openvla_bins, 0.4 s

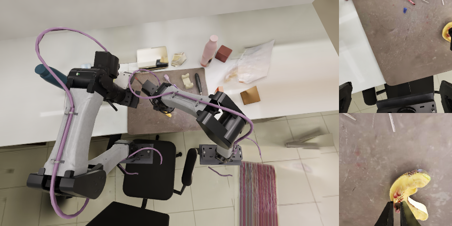R -27 -32 726, 0 14 99, 100 9 -2, 6. L -184 -60 567, 7 9 99, 97 21 -8, 89. Camera 748, -4 -25 -97

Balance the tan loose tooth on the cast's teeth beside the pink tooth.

129 128 130 128 128 128 11 128 128 128 128 128 128 255
